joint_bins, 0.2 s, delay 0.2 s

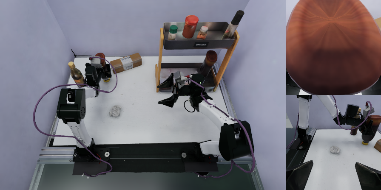R joints 13 77 44 24 -76 -7, 266 -71 242, 1 100 -1, 100 -1 -1, 94. L joints -2 109 56 43 4 1, 536 289 130, 99 -7 -15, -7 -100 1, 95. Camera -161 19 949, 51 0 -86, 0 -100 0

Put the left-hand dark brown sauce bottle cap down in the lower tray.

128 128 128 128 128 128 255 128 128 128 128 128 128 254
